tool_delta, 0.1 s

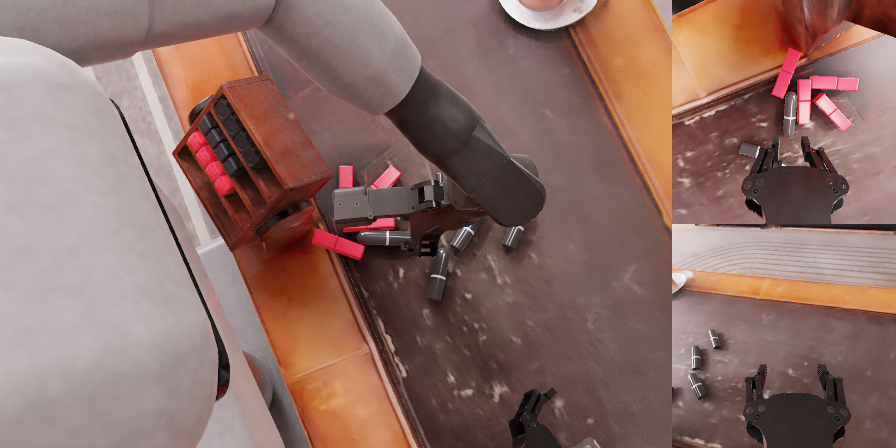R 267 967 -36, 68 57 47, 56 2 -83, 72. L 97 1061 212, -25 97 -1, -2 0 100, 32. Camera 1124, 0 98 20, 100 0 0

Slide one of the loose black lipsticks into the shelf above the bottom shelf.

L497501512499500503499
